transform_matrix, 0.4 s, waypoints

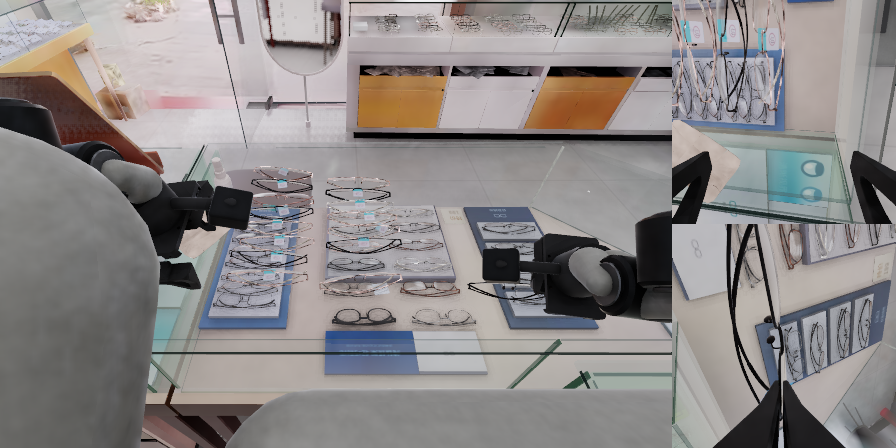R 350 -241 246, 44 -8 -89, 88 -14 45, 2. L 354 250 315, 17 -17 -97, -99 0 -17, 89. Base. Camera 64 61 668, 70 1 -71, 0 -100 -1
right matrix: 0.163 0.882 0.442 0.350 0.987 -0.142 -0.081 -0.241 -0.008 0.450 -0.893 0.246; gripper: 0.002
left matrix: -0.032 -0.985 0.169 0.354 -0.985 0.003 -0.170 0.250 0.167 -0.172 -0.971 0.315; gripper: 0.089
base: 0.000 0.000 0.000

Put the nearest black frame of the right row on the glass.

right matrix: 0.151 0.872 0.466 0.356 0.989 -0.130 -0.076 -0.239 -0.006 0.472 -0.882 0.247; gripper: 0.018
